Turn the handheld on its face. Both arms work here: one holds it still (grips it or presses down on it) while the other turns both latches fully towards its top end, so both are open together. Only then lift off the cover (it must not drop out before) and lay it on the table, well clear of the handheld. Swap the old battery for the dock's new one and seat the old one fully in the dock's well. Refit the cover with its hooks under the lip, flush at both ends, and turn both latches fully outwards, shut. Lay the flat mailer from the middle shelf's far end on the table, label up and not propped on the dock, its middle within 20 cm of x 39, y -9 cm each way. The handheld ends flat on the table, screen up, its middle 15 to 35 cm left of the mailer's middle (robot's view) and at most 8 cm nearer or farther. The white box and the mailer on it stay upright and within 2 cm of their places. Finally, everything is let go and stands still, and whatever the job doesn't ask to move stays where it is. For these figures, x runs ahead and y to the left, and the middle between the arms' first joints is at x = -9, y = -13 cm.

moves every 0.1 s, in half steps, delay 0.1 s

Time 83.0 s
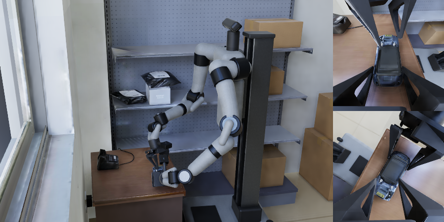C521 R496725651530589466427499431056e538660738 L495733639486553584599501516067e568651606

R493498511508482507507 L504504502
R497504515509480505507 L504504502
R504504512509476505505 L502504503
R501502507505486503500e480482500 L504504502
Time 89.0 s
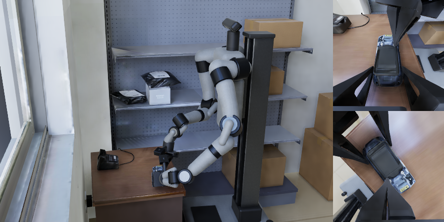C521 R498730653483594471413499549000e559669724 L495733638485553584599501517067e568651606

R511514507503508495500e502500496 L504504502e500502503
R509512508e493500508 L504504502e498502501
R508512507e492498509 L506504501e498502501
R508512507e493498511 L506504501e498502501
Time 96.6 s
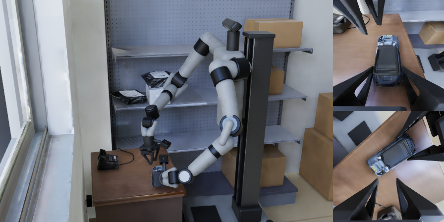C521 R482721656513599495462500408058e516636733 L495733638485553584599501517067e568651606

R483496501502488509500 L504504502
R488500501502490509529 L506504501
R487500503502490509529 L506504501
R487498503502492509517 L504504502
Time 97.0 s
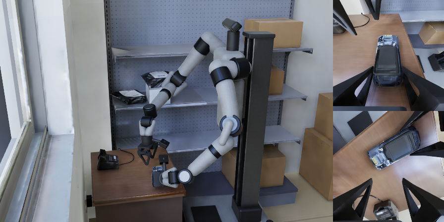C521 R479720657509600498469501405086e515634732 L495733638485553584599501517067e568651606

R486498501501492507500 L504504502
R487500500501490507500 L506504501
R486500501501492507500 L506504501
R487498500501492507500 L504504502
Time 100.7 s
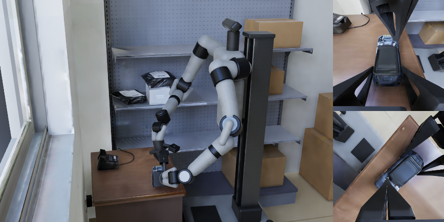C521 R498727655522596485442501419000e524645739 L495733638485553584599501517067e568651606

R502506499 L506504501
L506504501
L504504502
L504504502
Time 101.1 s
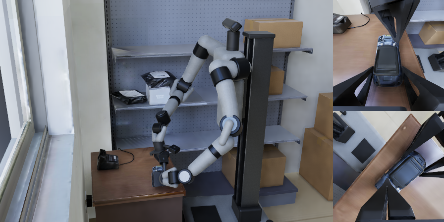C521 R499728655523596485441502419000e524645739 L495733638485553584599501517067e568651606

L506504501
L506504501
L506504501
L504504502
L504504502
L506504501
L506504501
L506504501
R500504500 L504504502
R500508497 L504504502
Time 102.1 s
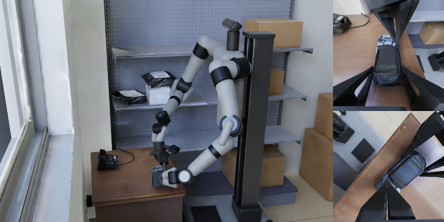C521 R498728655523596485441501419000e524646739 L495733638485553584599501517067e568651606

R502514503 L506504501
R503516508 L506504501
R505516513 L506504501
R508518517 L504504502
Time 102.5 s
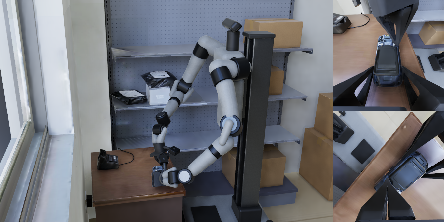C521 R499730654523596484441501419000e524646739 L495733638485553584599501517067e568651606

R507518515 L504504502
R505518516500516500500 L504504502
R505520516499532496500 L506504501
R507518515498540494500 L506504501
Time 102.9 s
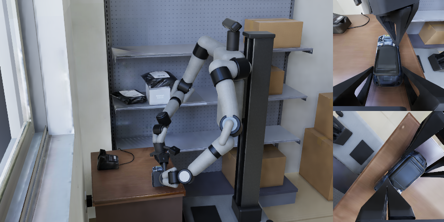C521 R499730654522595480434499425000e526648740 L495733638485553584599501517067e568651606

R510520515498540494500 L506504501
R507520515499540496500 L504504502
R510520515501540494500 L504504502
R510520515500540497500 L506504501
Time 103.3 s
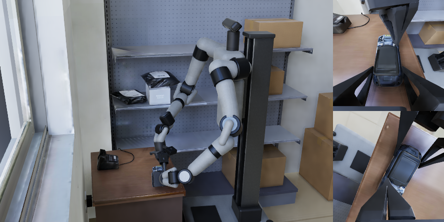C521 R498730654517594471415499447000e530652742 L495733638485553584599501517067e568651606

R512520516500538497500 L504504499
R512522516502538496500 L506504501
R512522516502538496500 L506504501
R512522516502540496500 L506504501
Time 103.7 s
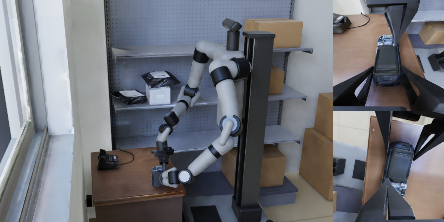C521 R498730653509593465404498471000e536656743 L495733638485553584599501517067e568651606

R512522516502540496500 L504504502
R512520516503540495500 L504504502
R512522516505538496500 L506504501
R512522516506538495500 L504504499
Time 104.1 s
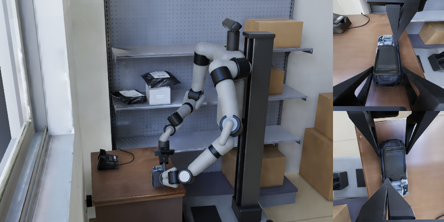C521 R497730653499593463400499499000e542662740 L495733638485553584599501517067e568651606

R514522515506538495500 L504504499
R514522515506540495500 L506504501
R514522515506540495500 L506504498
R515522513506538495500 L504504499
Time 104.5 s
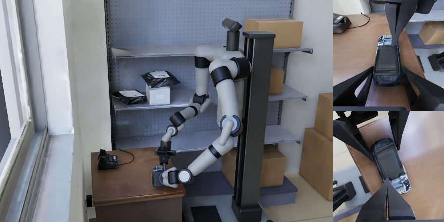C521 R497730653490593465404500527000e549666733 L495733638485553584599501517067e568651606

R515522513508538494500 L506504501
R514518512507538492500 L506504501
R513516510508538491500 L504504499
R511512507508524494500 L504504502
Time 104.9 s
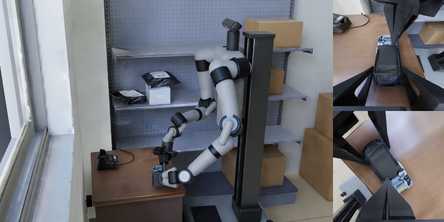C521 R496730653483594471414501551000e556669725 L495733638485553584599501517067e568651606

R508508504505508496500e512502480 L506504501
R508508507 L504504499
R508508507 L506504501
R507508505 L506504501
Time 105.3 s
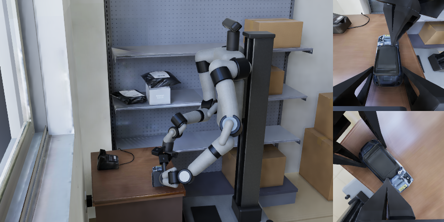C521 R496730653482595473416500555000e559669721 L495733638485553584599501517067e568651606

R508508507 L506504501
R508508507 L504504502
R507508505 L504504502
R507508505 L506504501
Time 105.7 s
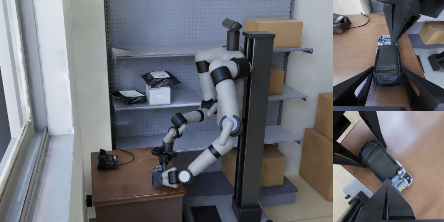C521 R496730653482595473416500555000e559669721 L495733638485553584599501517067e568651606

R507508505 L504504499
R507508505 L504504499
R507506505 L506504501
R507506505 L506504498
R507506505 L504504499
R507506505 L506504501
R507506505 L506504501
R507506505 L506504501
R505506503 L506504501
R502496499 L504504502
R496484495 L504504502
R495470497503492498506 L506504501
R486456495501484502506 L504504499
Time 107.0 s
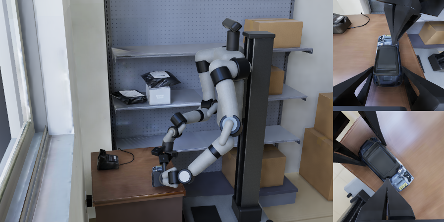C521 R498729654486596476416502554000e556668723 L495733638485553584599501517067e568651606

R474460493501472507510 L504504499
R467470490502464509509 L506504501
R467478490503458510511 L506504498
R468480492505458509508 L504504499
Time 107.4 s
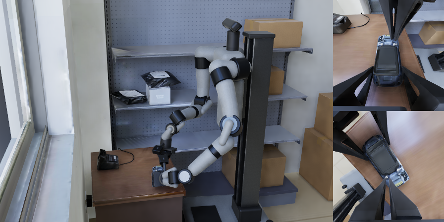C521 R495727655490597476406499535011e546664729 L495733638485553584599501517067e568651606

R471478492503458508511 L506504501
R471476489503458508508 L504504499
R473478491503458508511 L504504499
R474480490503456508508 L506504501
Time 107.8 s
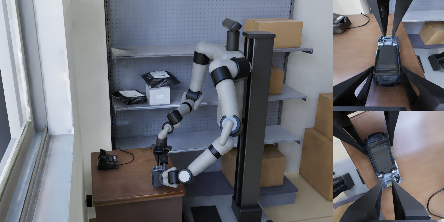C521 R492726656495597478400497507024e535657734 L495733638485553584599501517067e568651606

R475480491503456508511 L504504499
R477480490502458506508e467468510 L504504499
R479478489504458505511e471470508 L504504499
R479480489505456506508 L504504499
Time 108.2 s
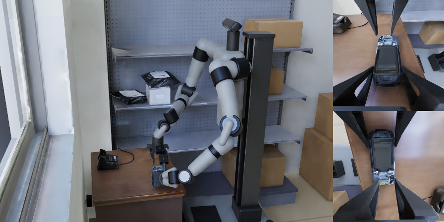C521 R489725657500598481402496479038e529651738 L495733638485553584599501517067e568651606

R477480490503456508511 L506504498
R475480491503456508508 L506504498
R479480489505456506511 L504504499
R480478485505456506508 L506504501
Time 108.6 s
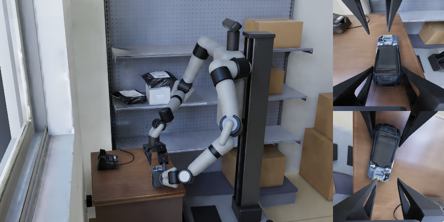C521 R485724658504599485412496452051e524645739 L495733638485553584599501517067e568651606

R481478482503456508511 L506504501
R482480484503456508508 L504504499
R484480482502456506511 L504504502
R482480484502456506508 L506504501
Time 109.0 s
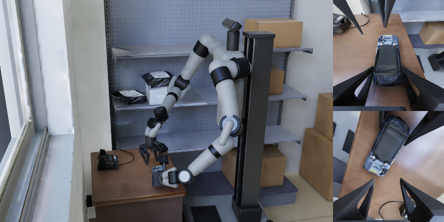C521 R482723659505599490429497430064e520640738 L495733638485553584599501517067e568651606

R480478485503456508511 L504504499
R479476483505458506508 L506504501
R487478480501472504500 L506504501
R490478477499474506508 L504504499
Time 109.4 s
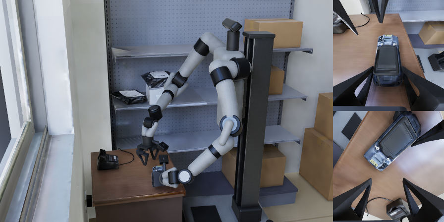C521 R479722660505600496447499415075e517636736 L495733638485553584599501517067e568651606

R490480480501468504507 L504504502
R486480483501470504500 L506504501
R487478480501470504508 L504504499
R487480480501468504508 L504504499
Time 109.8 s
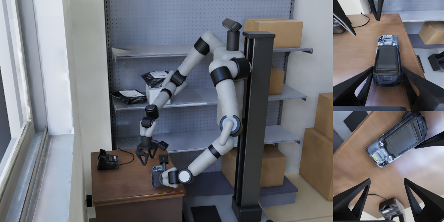C521 R477722660505600499464501407084e515633733 L495733638485553584599501517067e568651606

R486480478499470506505 L506504501
R489480476497482505500 L506504498
R496482475495490504500 L504504499
R499482476495494504500 L506504501
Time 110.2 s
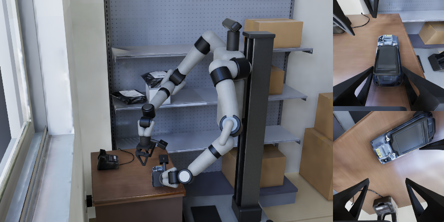C521 R476721661505600502474503404088e514631731 L495733638485553584599501517067e568651606

R497484477495494504500 L506504501
R497484477495494504500 L506504501
R497484477494494502500 L504504502
R501488482496496501500 L504504502
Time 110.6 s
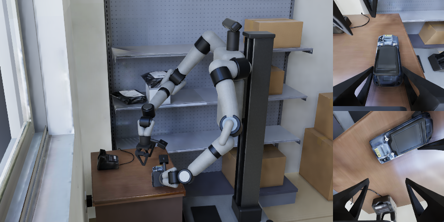C521 R475720659504600501476502403088e514631730 L495733638485553584599501517067e568651606

R500494490 L506504501
R499496496 L504504499
R500496497 L504504499
R499498498 L506504501
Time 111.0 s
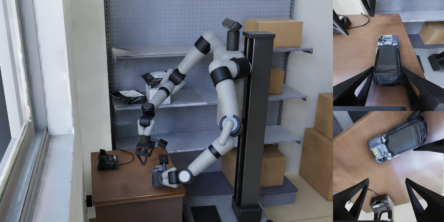C521 R475719658503600500476501403088e514631730 L495733638485553584599501517067e568651605

L506504498
L504504499
R500494490494500505500 L503484490507500499490
R496488482487500510500 L501462479514500502490
R497486477484502512500 L498450468520494497490
R498492484487502513500 L485440461522490496490
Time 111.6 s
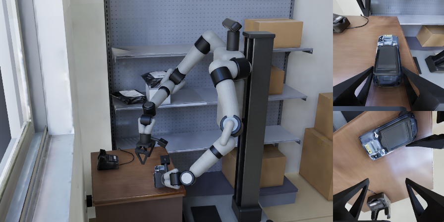C521 R474716654498600491476491403088e514631732 L499731636487547587598495518067e569650605

R496490485487502513500 L474444464521484488490
R498488481484500512500 L475456471519482482490
R497490480484502512500 L479462476520484480490
R498492481486502511500 L480464478521484478490
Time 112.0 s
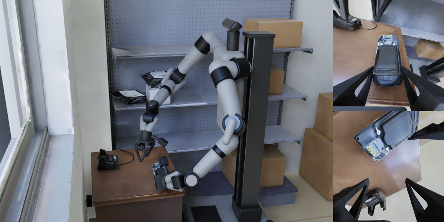C521 R472712649488597480476478406088e514631735 L497726630481538591593477529067e570648602

R500490480486502511500 L479466476521482478490
R501488479484500512500 L478468469518482478490
R501490479484500512500 L479466470518482478490
R500492480486502511500 L479464470520482480490
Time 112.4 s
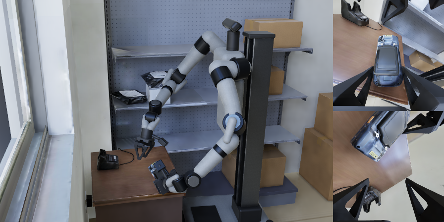C521 R471709644479593469478465409088e515632737 L497724625476531592581454537067e571646601

R500490480486502511500 L479464473520482480490
R500488477484502512500 L476464476520482480490
R501490479484502512500 L474460477521484481490
R502490480484502512500 L473456478524484481490
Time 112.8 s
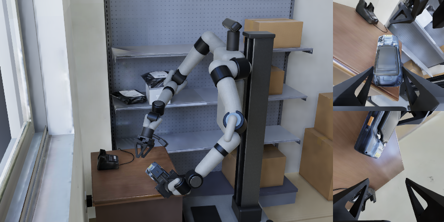C521 R469705639470586459480452414088e516634739 L496723620470525592565435539067e570644599

R502490483484500512500 L470454481525484483490
R503488485485500510500 L471454482525484483490
R506488488485502510500 L469452489528484483490
R506488488484502512500 L467448493529484485490
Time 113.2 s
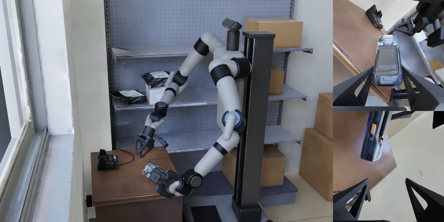C521 R468701635462578450484441421088e518636740 L495719617462517591546418534067e569643598

R510490490484500512500 L462444497530486487490
R508490494486502511500 L463444498531486488490
R508488497486502511500 L460440501533486490490
R510486497484500512500 L459440506535486490490
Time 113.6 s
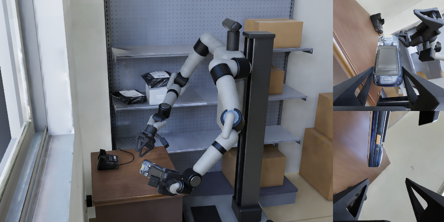C521 R468697633454567442489431429088e520638742 L493715616455507589528407522067e567642598

R512486499483500511500 L456436509538486493490
R511488501485502510500 L456434512538486496490
R512488503486502511500 L455434515538486496490
R515486503484502512500 L458434515538486496490
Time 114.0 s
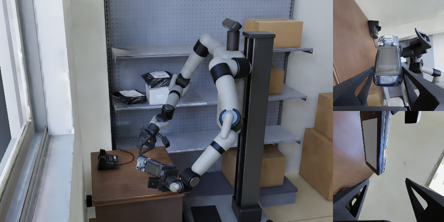C521 R468693632448555435495422437088e522641744 L489708618447492584516401501067e566642599

R517486505484502512500 L457434516538488496490
R517488505483502511500 L460438516536488494490
R517488505485500510500 L460440514536486494490
R515486506486500511500 L460438511536486494490
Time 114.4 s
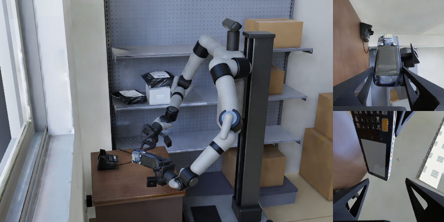C521 R470688633443542430502415447088e524643746 L485700622438478576507403478067e567643599

R515484506484502512500 L465440510538486493490
R515486506483502511500e523522510 L465442510537486492490
R515498503491500505500 L474456505522492498490
R508504504 L483470498508496504490
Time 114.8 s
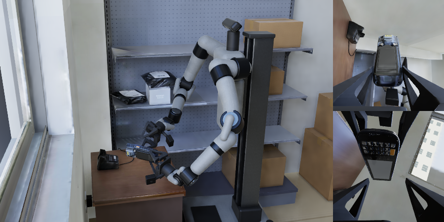C521 R473686633440531426508411456088e527646748 L481694625431469565502409458067e568644600

L485474491503496508490
L484474492502496509490
L482472494503496508490
L482470494503498508490
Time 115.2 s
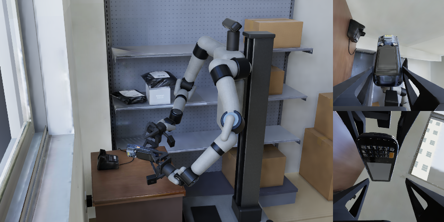C521 R473686633440531426508411456088e528646748 L481694625431469565501409458067e568644600

L484476492501498507490
L489484493
L496492498
hold
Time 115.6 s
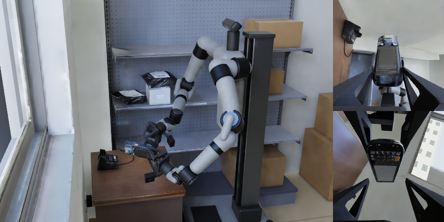C521 R473686634440531426508411456088e528646748 L479692624431467564504410458067e568644600

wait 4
R496504495 L498496507
R491506492499502498500 L497492512
R493510491 L499494518
R499510488500502497500 L502500516
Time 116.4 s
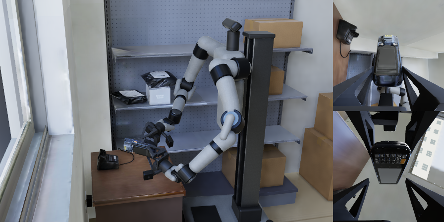C521 R471686633439531427507411456088e528647747 L478688626432464564507410457067e569643599

R501508492 L503506510
R499508493 L503506510
R498510494 L503504513
R498510494500502497500 L501500512
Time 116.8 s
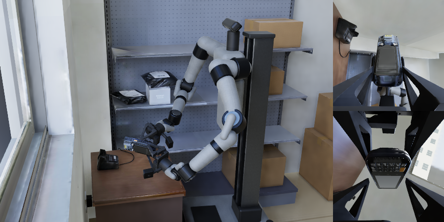C521 R471687632439531427507410456088e528647746 L478688628432466564506410458067e570643598

R501508494 L502504509
R499508493 L502506503
R497512492500502497500 L504508502
R498510494 L504508502
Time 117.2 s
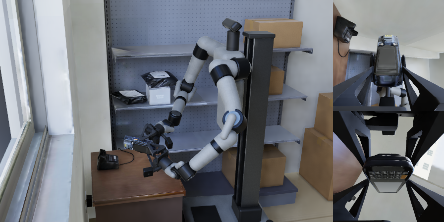C521 R470687631438531428506410456088e528648744 L478688629432466564506410458067e570643598

R502506496499500498460 L502508503
R502506499499500498460 L502506503
R502508499500500497460 L501504502
R502506499502500499460
